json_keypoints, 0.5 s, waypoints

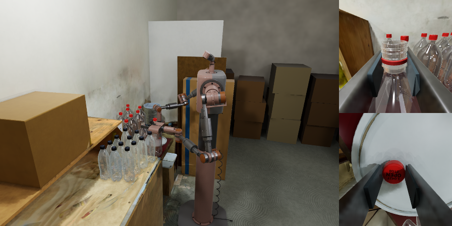R 466 -216 36, 0 1 -100, 44 90 1, 30. L 510 211 335, 98 -21 0, -21 -98 0, 25. Camera 79 1767 1026, 13 -93 -34, -99 -14 0
{"right": {"points": [465.9, -216.8, 155.6, 454.9, -238.3, 35.5, 476.9, -193.7, 35.7]}, "left": {"points": [392.2, 235.5, 335.2, 505.0, 188.7, 334.6, 514.3, 232.7, 334.8]}}

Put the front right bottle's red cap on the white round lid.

{"right": {"points": [465.7, -216.4, 151.0, 461.6, -224.8, 30.9, 470.4, -206.9, 31.0]}, "left": {"points": [391.2, 235.4, 330.9, 504.2, 190.0, 330.0, 513.0, 231.5, 330.4]}}
